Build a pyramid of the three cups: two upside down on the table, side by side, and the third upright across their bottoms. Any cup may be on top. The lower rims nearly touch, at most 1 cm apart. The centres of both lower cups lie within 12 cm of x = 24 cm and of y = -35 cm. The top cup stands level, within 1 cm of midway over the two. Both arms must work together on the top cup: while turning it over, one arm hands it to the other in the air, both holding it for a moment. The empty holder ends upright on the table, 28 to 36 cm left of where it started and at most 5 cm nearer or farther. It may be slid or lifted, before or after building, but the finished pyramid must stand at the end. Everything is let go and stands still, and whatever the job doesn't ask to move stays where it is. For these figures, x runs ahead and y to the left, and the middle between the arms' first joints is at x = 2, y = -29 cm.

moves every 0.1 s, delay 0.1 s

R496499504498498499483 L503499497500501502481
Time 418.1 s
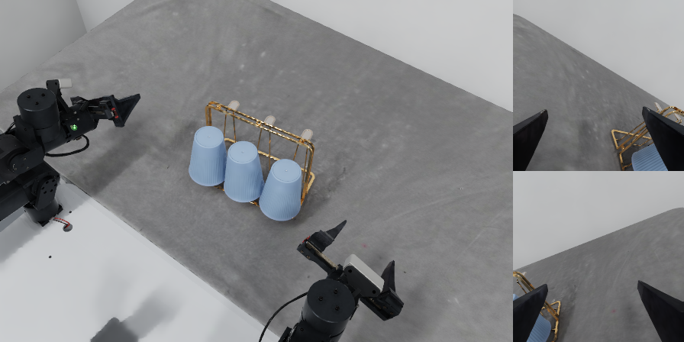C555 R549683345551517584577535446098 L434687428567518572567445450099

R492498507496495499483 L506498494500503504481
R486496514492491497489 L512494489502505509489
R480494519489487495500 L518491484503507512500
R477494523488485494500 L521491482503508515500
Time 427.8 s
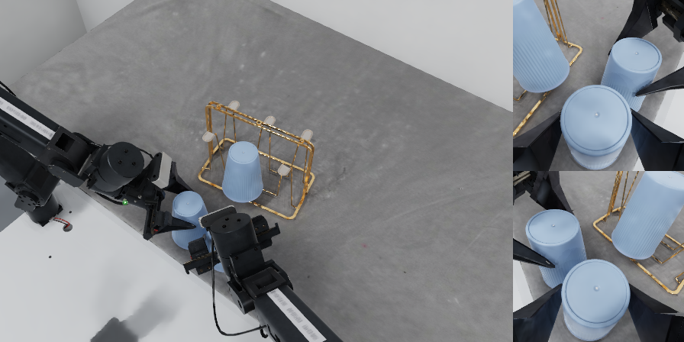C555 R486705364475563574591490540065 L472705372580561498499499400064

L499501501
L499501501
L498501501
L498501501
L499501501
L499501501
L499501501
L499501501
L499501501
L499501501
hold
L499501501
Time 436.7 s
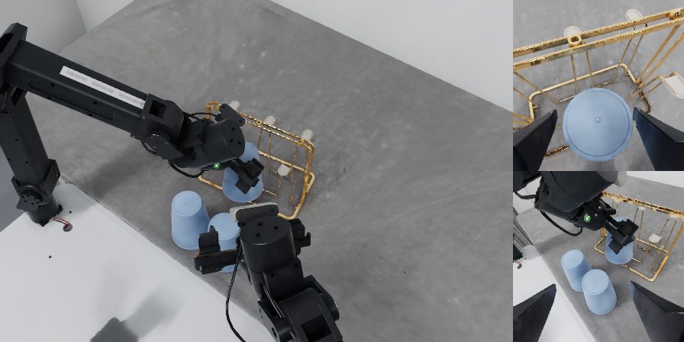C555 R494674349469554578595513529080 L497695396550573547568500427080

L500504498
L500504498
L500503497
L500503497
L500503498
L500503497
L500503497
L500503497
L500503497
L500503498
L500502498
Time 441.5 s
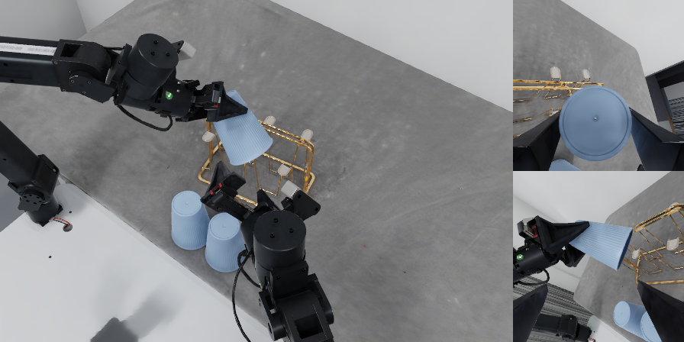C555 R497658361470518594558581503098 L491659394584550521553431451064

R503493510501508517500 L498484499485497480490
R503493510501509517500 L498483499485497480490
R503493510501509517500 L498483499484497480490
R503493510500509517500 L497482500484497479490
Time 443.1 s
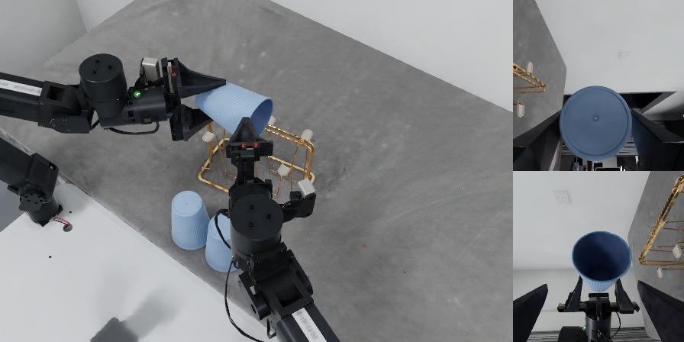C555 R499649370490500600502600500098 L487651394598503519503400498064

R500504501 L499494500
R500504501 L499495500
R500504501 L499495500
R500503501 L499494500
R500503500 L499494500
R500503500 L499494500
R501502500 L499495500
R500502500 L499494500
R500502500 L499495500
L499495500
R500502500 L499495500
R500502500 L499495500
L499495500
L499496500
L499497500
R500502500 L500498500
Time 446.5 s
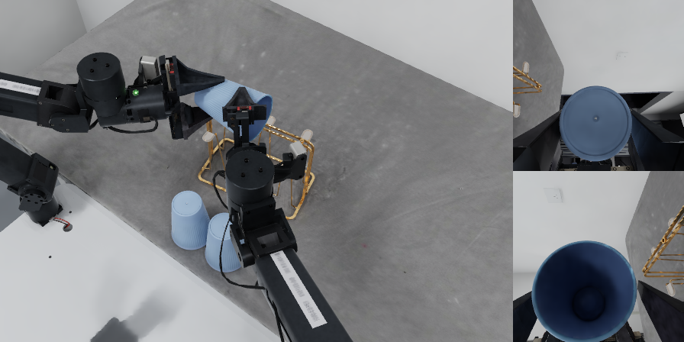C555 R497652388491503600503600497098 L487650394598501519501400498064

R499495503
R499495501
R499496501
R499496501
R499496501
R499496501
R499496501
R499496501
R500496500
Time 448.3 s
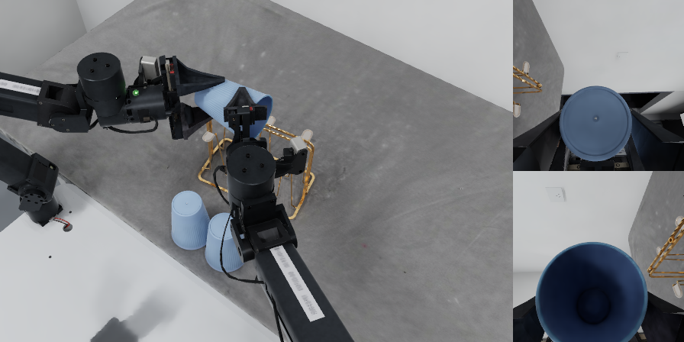C555 R497650389490501599502600499076 L487650394598501519501400498064

R500501500500500500460
hold
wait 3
L499500500500500500516
L499500500500500500516
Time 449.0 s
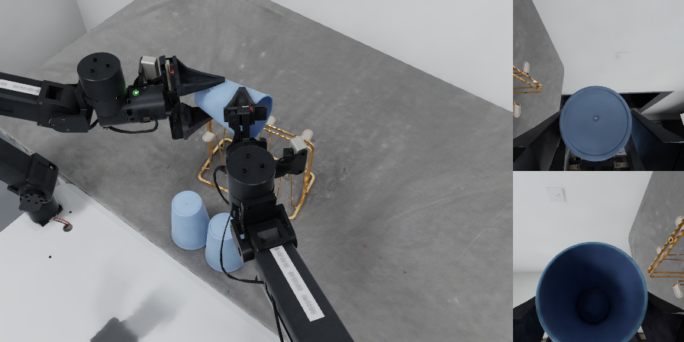C555 R497650389490501599502600499075 L487650394598501519501400498064

L500500500500500500514
hold
L500503500
L500503500
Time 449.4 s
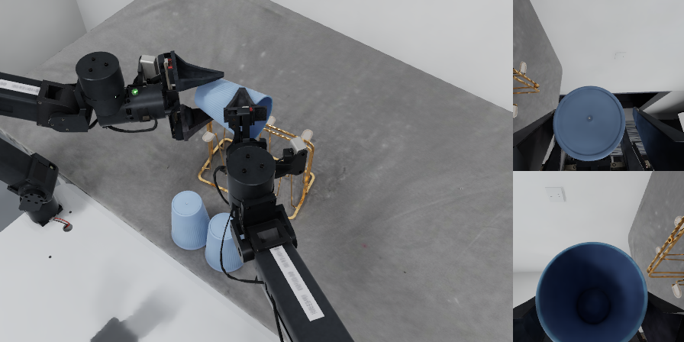C555 R497651389490501599502600499075 L487649394598500519500400498078

L500503500
L494503502
L488503505
L477505510
L469506513
L477507509
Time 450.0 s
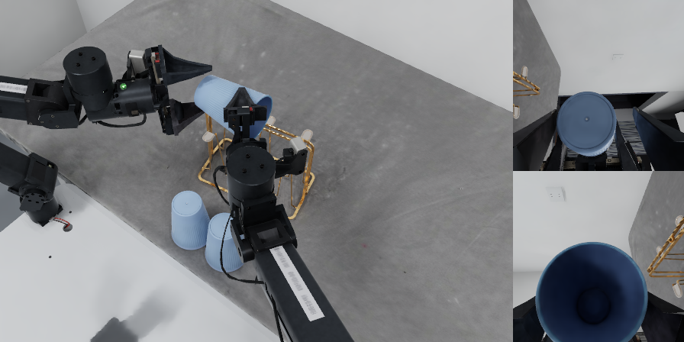C555 R497651389490501599502600499075 L481647397598498519499400498078

R499502499499499497490 L492510506497498506500
R498503498499498494490 L500514506493496509500
R495506495498495488490 L501513509491493511500
R492509493497492483490 L501511510491492511500
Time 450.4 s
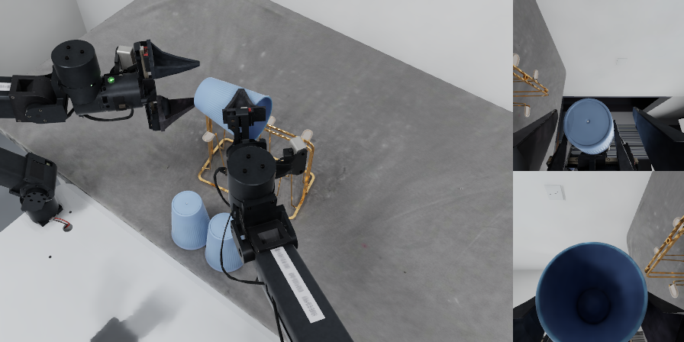C555 R496651388488503599506600498075 L477649399598504522503400503078

R491512491496491480490 L501512510491492511500
R490514491496491478490 L501513510491492511500
R491514491496491478490 L501513510491492511500
R491514491496491478490 L501513509491492511500
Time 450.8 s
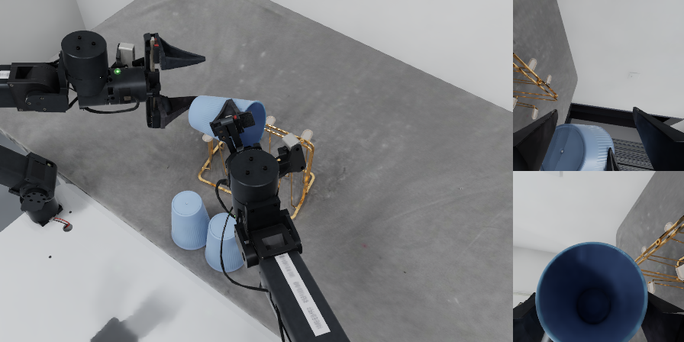C555 R494655386480511597529595496075 L478650402594517529513402515078

R491513491496491479490 L501514509491492511500
R491510491497491479490 L501514509491492511500
R490509491497490479490 L501514508492492511500
R490510491497490478490 L500514508492492511500
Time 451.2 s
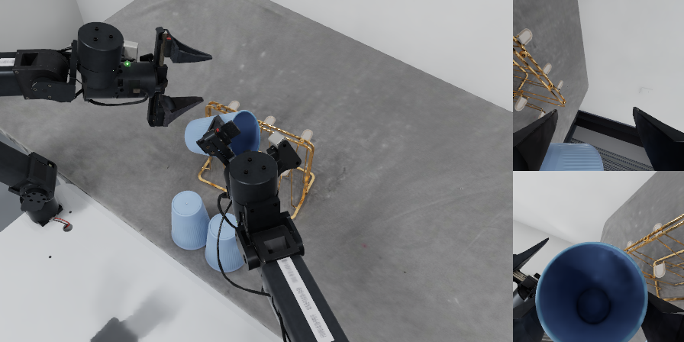C555 R491659382474522594553584495075 L479652405589530534522406527078

R491510491497490478490 L501514507492492511500
R491510491497490479490 L502515507491492511500
R491510491497491479490 L503515506491491511500
R491510491497491479490 L502516505492491511500
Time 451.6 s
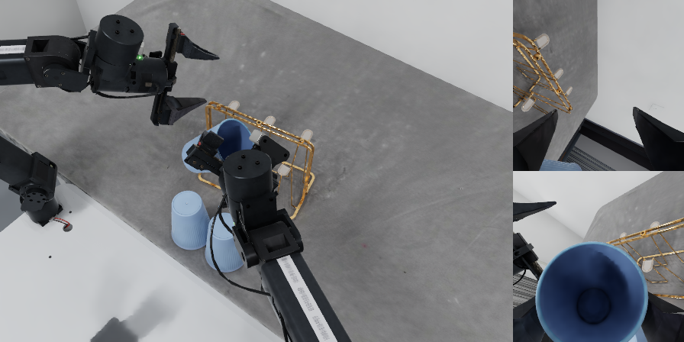C555 R487664379469535588576565500075 L482655407581545537529414541078

R493510491497491479490 L503516504492492511500
R494511492497492479490 L504516503492492511500
R493511492497492479490 L505517501492492511500
R494510492497492479490 L506518500492491511500
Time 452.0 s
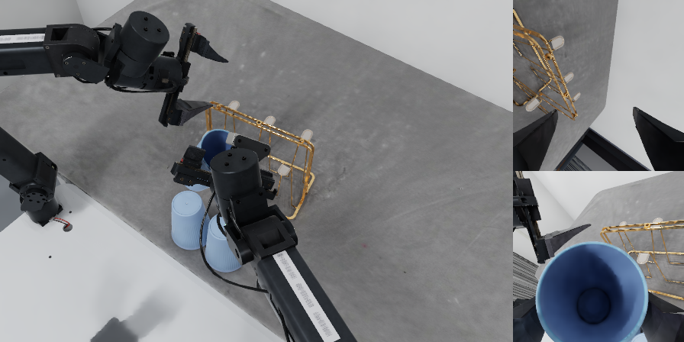C555 R484667376470545584588547506075 L485658408574555539533421551078

R495510492497492479490 L508519499492491511500
R495510492497491479490 L509520497492491512500
R495510492497492480490 L510520495493492511500
R495508493498493482490 L509519494494493510500
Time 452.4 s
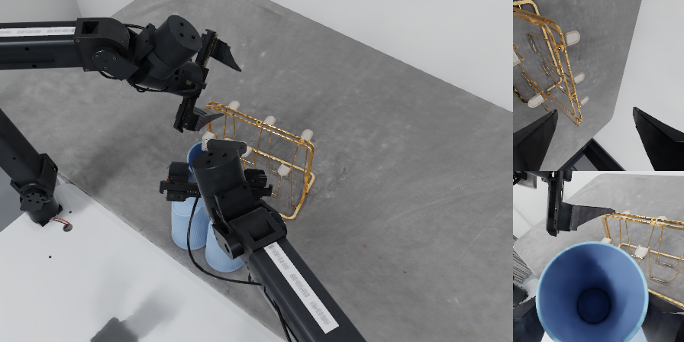C555 R481671373473556578596524515075 L490663407564567538536431563078

R497506495498495486490 L506517495495494509500
R499502498499498492490 L501512498498496507500
R499501499500498493490 L500511499499497506500
R499501498500498493490 L501510499499497506500
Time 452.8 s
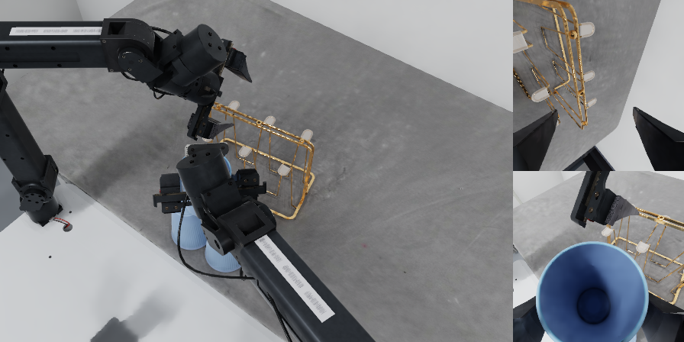C555 R479674371478563575597510521075 L494666405558573536536437569078

R499501498500498493490 L501511498499497506500
R499501498500498494490 L500511498499497506500
R498501499500498495490 L500511498499497506500
R498501499500498495490 L501511499499497506500
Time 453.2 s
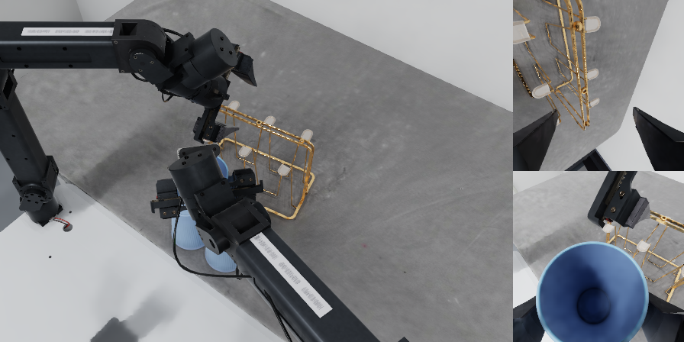C555 R478675370480565573597502524075 L496668403555576535536440572078

R499500499500498495490 L499510499499497506500
R500498500501499497490 L497508500500498505500
R500498500 L495507500501499505500
R500497501 L495507501501499504500
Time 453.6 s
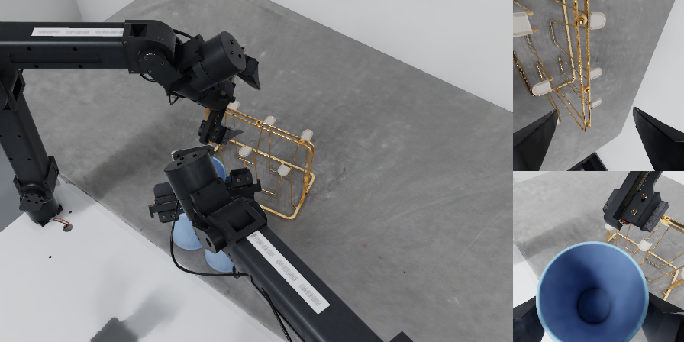C555 R478676369482566572596498527075 L498669403552578535536443574078

R500498501 L495507501501499504500
R500498501 L495506501501499504500
R500498501 L495506501501499504500
R500498501 L495506501501500504500
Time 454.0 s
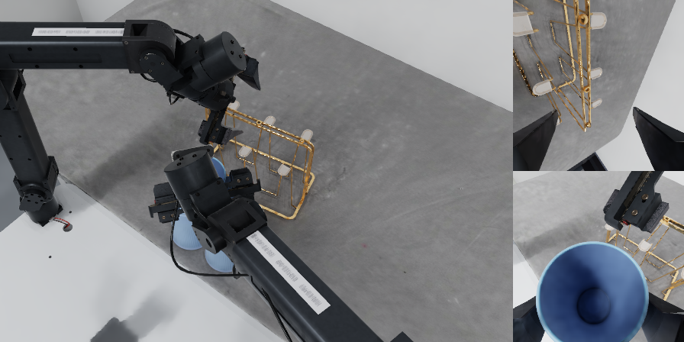C555 R478676369482566573596498527075 L498669403552578535536443574078

R500498501 L495507501502500504500
R500498501 L495507501502500504500
R500498501 L496507501502500504500
R500498501 L496506501502500504500
L495506501502500504500
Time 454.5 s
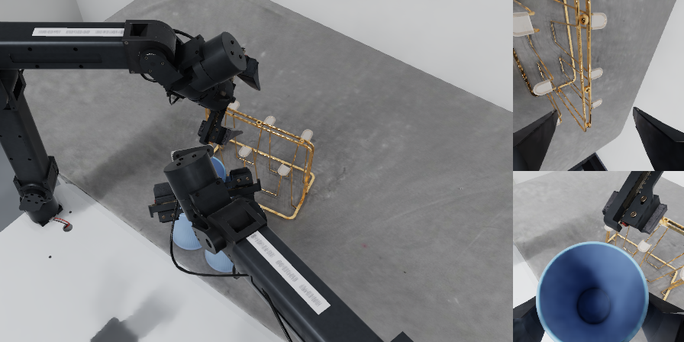C555 R478676370482566573596497526075 L498669403552578535536443574078

L495506502502500504500
L495506502502500504500
L495506502502500504500
L496506502502500504500
L496506502502500504500
L496505501501499503500
L496504501
L496504501
L496504501
L496504501
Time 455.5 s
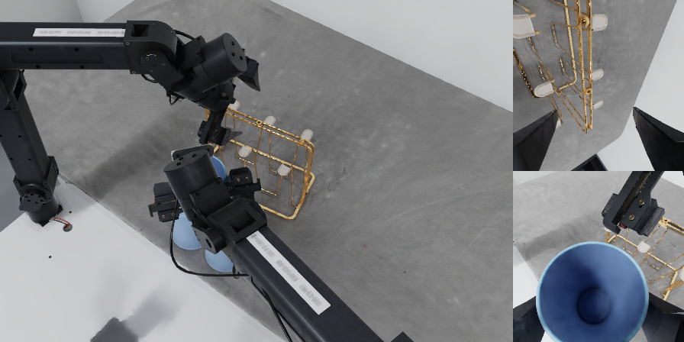C555 R478675370482566573596497526075 L497670403551578535536443574078

L497503501
L499503501
L499502500
L499502500
R500505500 L504513503501500501463
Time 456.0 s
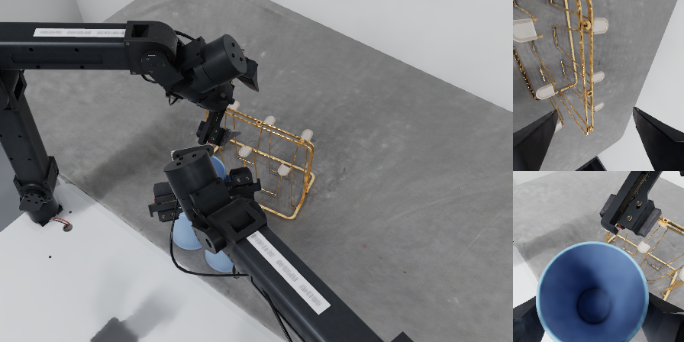C555 R478675370482566573596497526075 L497670403550579536537443574079

R500509500500500499490 L509521506500501501463
R501511499 L511524507500501501475
R501508499 L508514504500501500494
R500506499 L507511502
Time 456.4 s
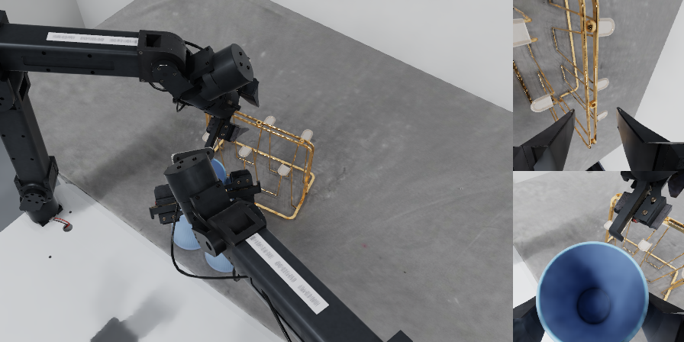C555 R478677370482566573596497526075 L499676405549579536537443574042

R500506500 L506511503
R500506499 L506513503
R500505499 L505511502
R501505499 L505509502
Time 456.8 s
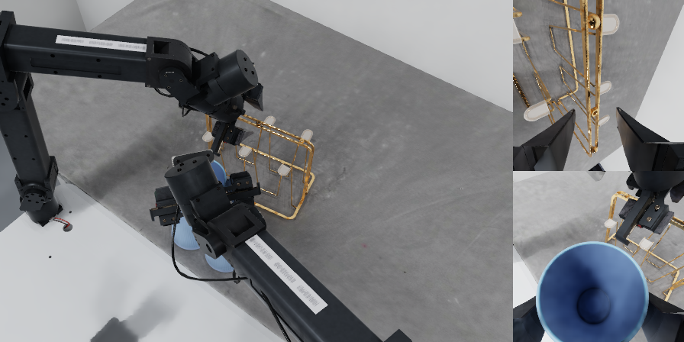C555 R478679370482565574596497526075 L501680406550579536537443573042

R501505499 L504508502
R500505499 L504509502
R500505499 L504509501
R500504499 L503508501
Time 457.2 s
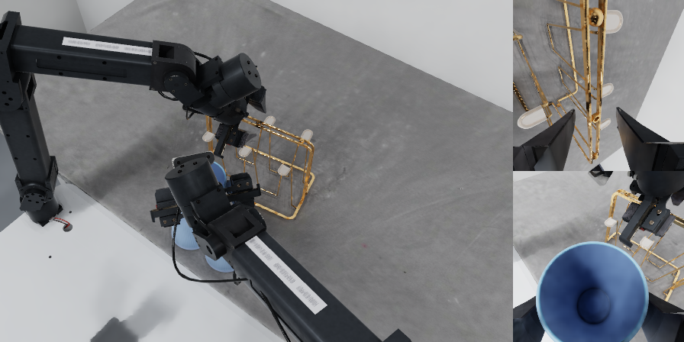C555 R478679370482565574596497526075 L502683407550579536537443573042

R500504499 L501505500
R500503499 L500503500
R501503499 L500502500
R501503499
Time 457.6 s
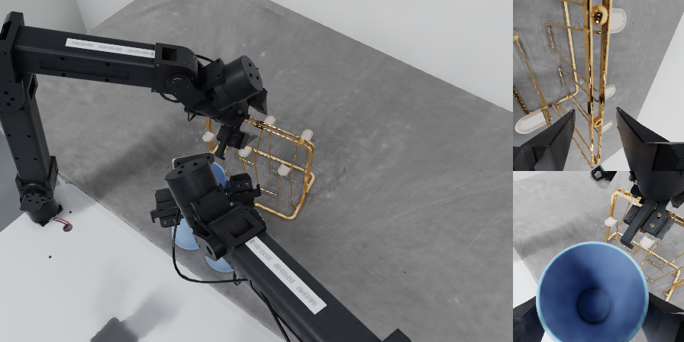C555 R478680370482565574596497526075 L503684407550579536537443573042

R500503499
R500503499
R500503499
R500503499
R500503499
R500502499
hold
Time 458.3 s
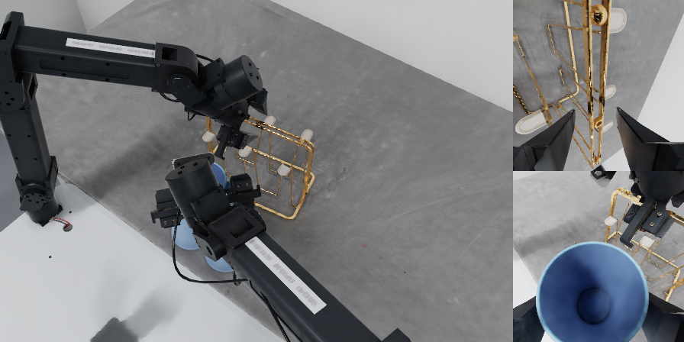C555 R478680370482565574596496526075 L503684407550579536538443573042

hold
hold
R500501500500500499525 L500500500500500500460
R500501500500500499525 L500500500500500500460
R501501500500500499521 L500500500500500500471
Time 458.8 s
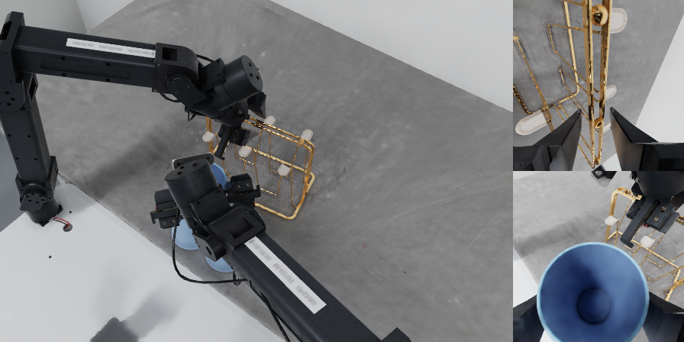C555 R478680370483566574596496526086 L503684407550579536538443573021

R501501500500500500505 L500500500500500500486
L500500500500500500486
L500500500500500500486
hold
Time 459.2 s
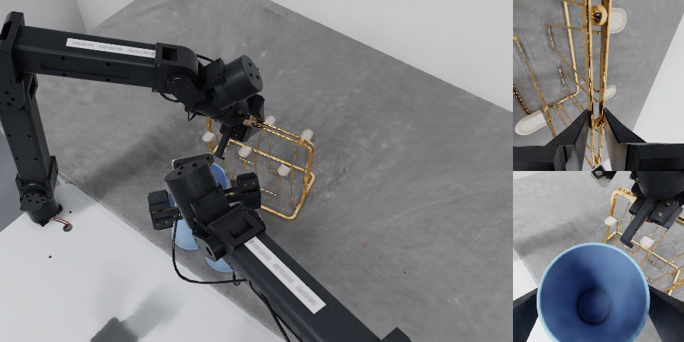C555 R478680370483565574596496526098 L503684407550579536538443573014

R501497495 L497492502
R502493491 L494484504
R504489485 L483481512
R505485482 L474478520
R505484481 L472477524502500497490
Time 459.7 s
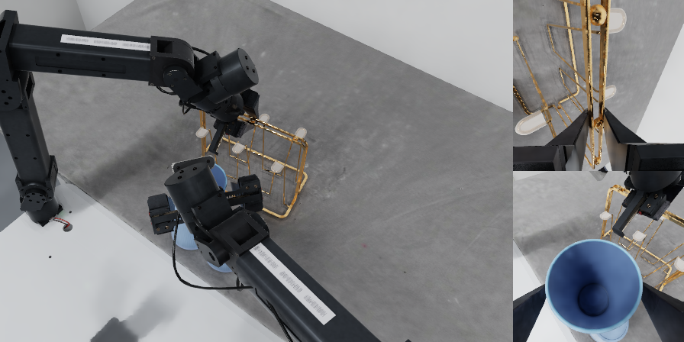C555 R479676365482565574596495528098 L497682410547582534540446574014

R506485481 L472482524502500497490
R506485480 L473488522501501497490
R507484480 L472490523501500497490
R505490487 L483489516502500496490
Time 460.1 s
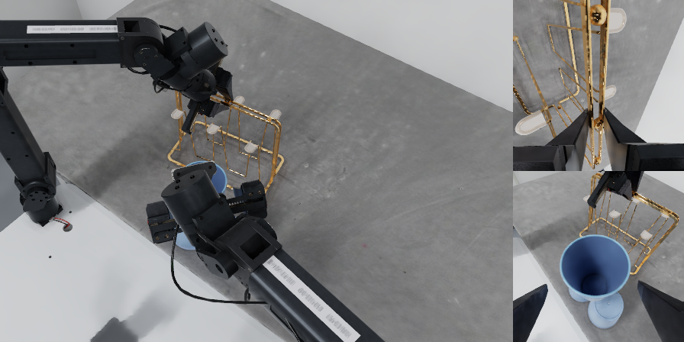C555 R480671359482565574596495528098 L486680418546582534540447575014

R506490487 L483488516503501495490
R506488483 L479489519502501495490
R507483481 L473488525502500496490
R506490487 L484488518503500496490
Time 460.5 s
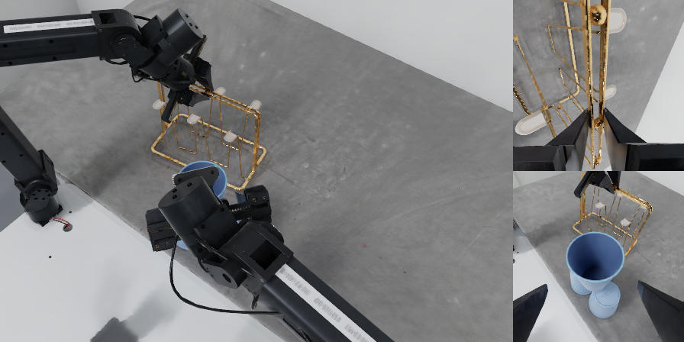C555 R482666354482565574596495528098 L476679424547582534539447575014

R504497494 L484490515502501496490
R502500498 L479490518502502496490
R502499499 L472489524503501496490
R502499499 L482488518504501496490
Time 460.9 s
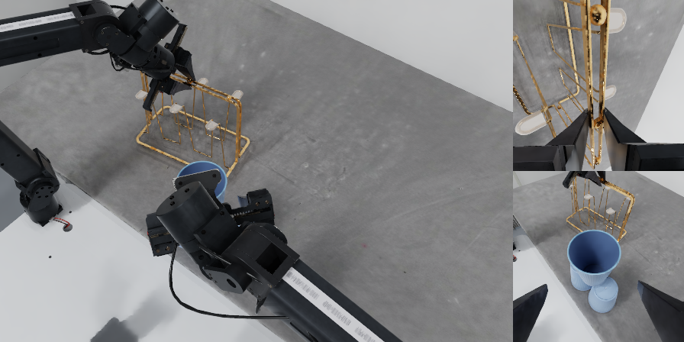C555 R482664351482565574596495527098 L467679431547582533539447575014

R501499499 L484490515503502496490
L481490517502502496490
R502499500 L473489524503501496490
R502499500 L482489517504501497490
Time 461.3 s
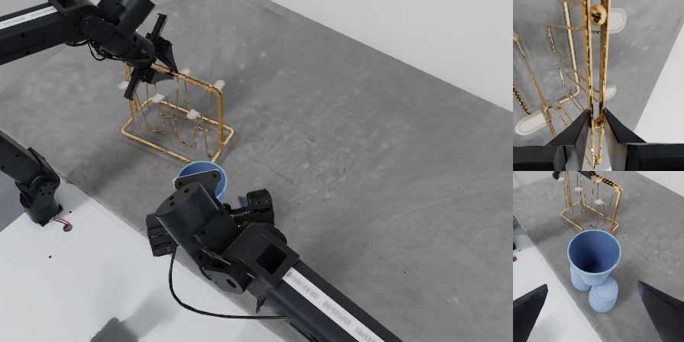C555 R482664351482565574596495527098 L457679438547582533538447576014

R502499500 L484490515503502497490
L481491517502503496490
L475491522503501496490
L482491517505502497490
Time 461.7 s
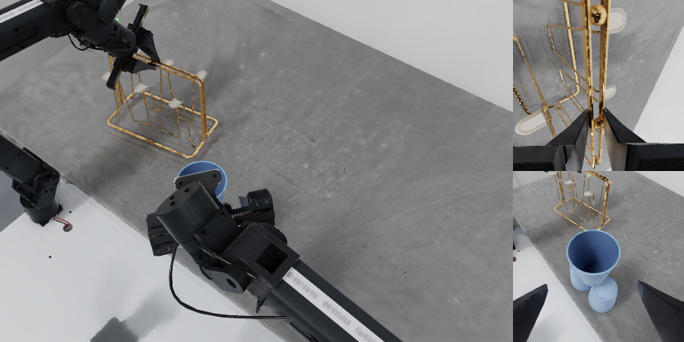C555 R483664351483565574596495527098 L448680444547582533538448576014

L490496511504503497490
L494499509503503496490
L494500510504502496490
L496498511504502496490
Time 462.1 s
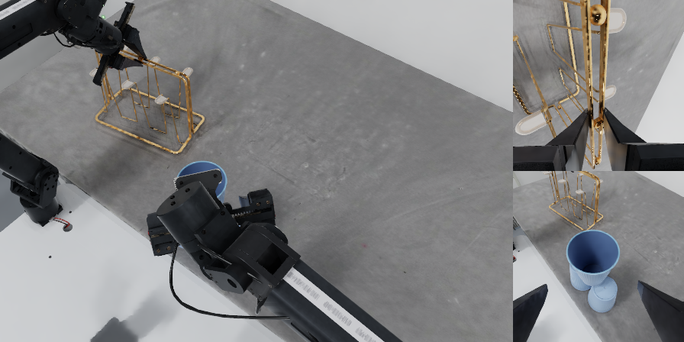C555 R483664351483565574596495527098 L441682448547582532538448576014

L498496510504502496490
L499495509504502496490
L499497507504501497490
L499498506503501498490
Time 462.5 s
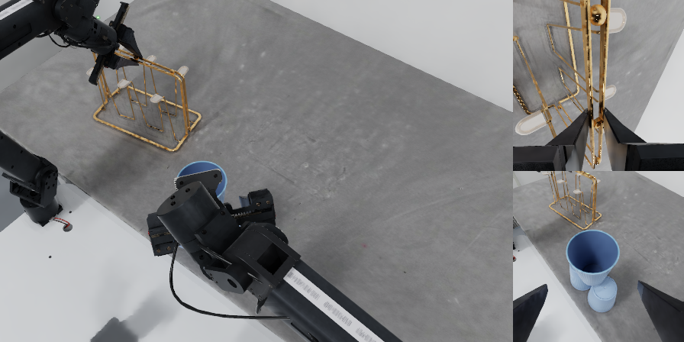C555 R483664351483565574596495527098 L438684451549580534538446575014

L498499505
L496501505
L498500504
L499500502
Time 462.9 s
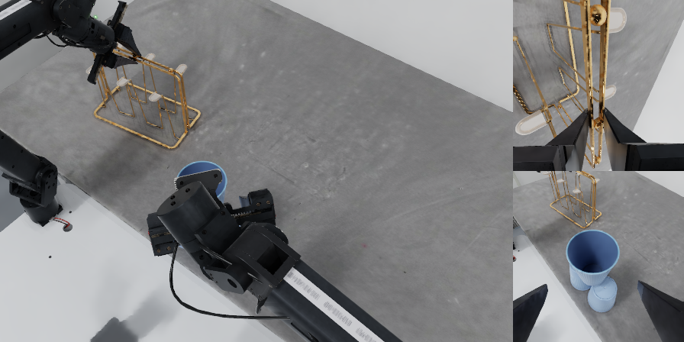C555 R483664351483565574596495527098 L438684452550579534538444574014

hold
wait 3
L499499501500499500528
L499499501500499500528
L500499500500499500522
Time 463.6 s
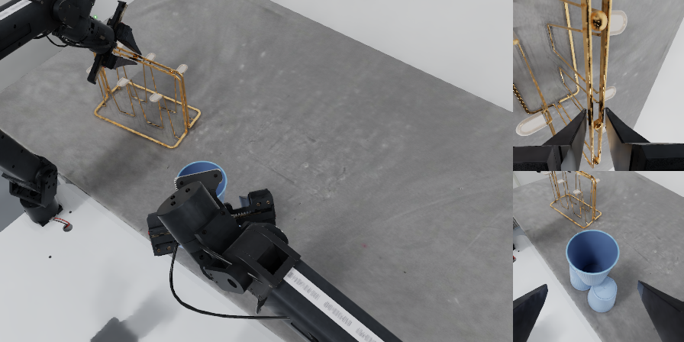C555 R483664351483565574596495527098 L437684453551579535538444574036

L500499500500500500505
hold
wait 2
L498494499
L496490497
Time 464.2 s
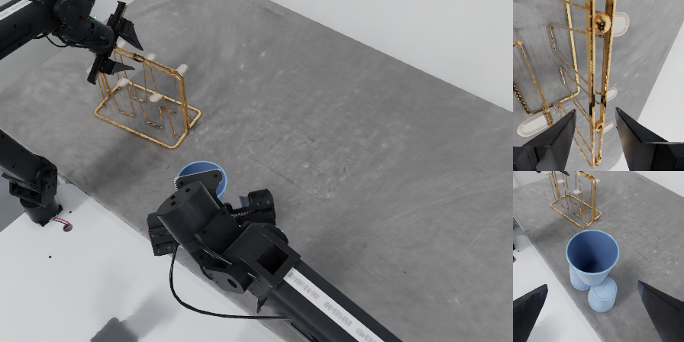C555 R483664351483565574596495527098 L437684452550579534537444574040

L492480494
L488471491
L486467488
L486468486
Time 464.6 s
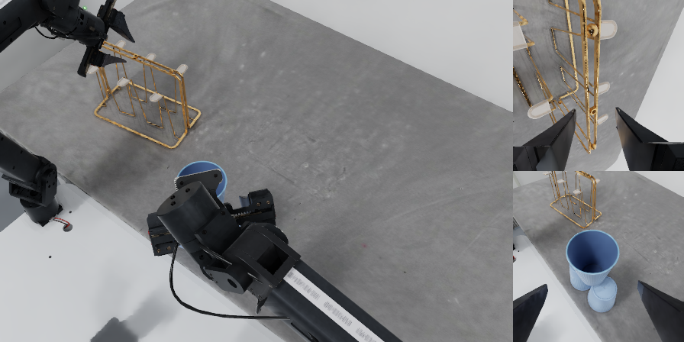C555 R483664351483565574596495527098 L433676451550579535537444574040

L492481489
L497492494
L501499497
L501498499
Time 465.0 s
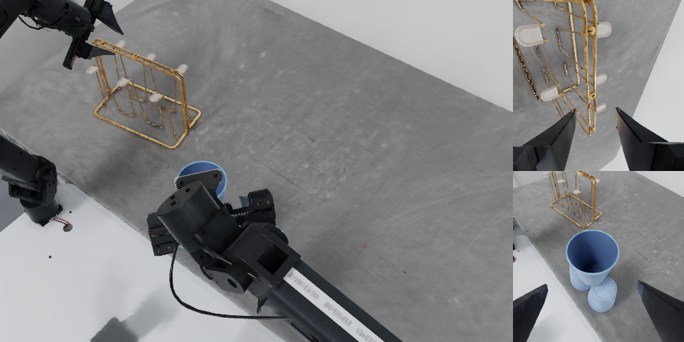C555 R483664351483565574596495527098 L430670448550580535537444574040

L502498499
L502498499
L501498499
L501498499
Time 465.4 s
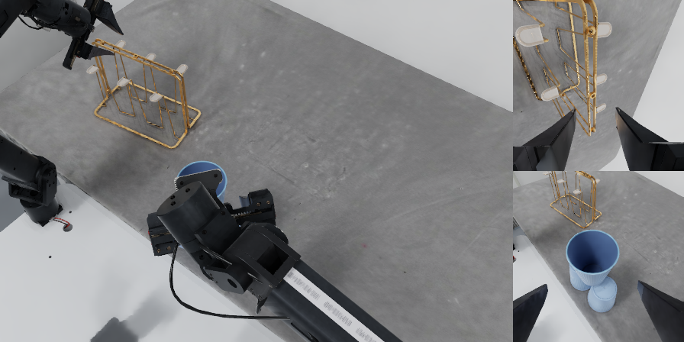C555 R483664351483565574596495527098 L430670448550580535537444574040

L502498499
L501498499
L501498499
L502498499
